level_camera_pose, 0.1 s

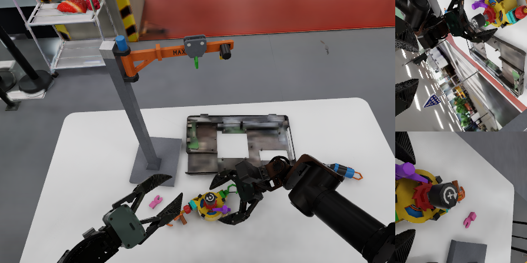R -5 825 285, -81 56 -18, -21 0 98, 95. L -81 585 250, 68 24 70, -51 -53 68, 43. Camera 845, -4 82 56, 100 5 0
R499706321419556482479500598095 L480646312568524570449447568043

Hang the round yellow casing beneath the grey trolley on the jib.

R497708320419556482479501598095 L480646313568524570449447568044
